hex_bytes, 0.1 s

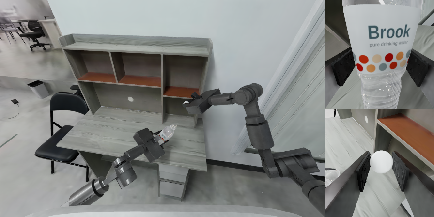R 137 451 601, -48 58 65, 74 -13 66, 31. L 4 625 503, 56 40 72, 60 40 -69, 61. Base. Camera 1096, 0 63 78, 100 0 0

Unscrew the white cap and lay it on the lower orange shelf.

89B8928BE7187CA923D297607AC7677A86AA74E8D3800800800
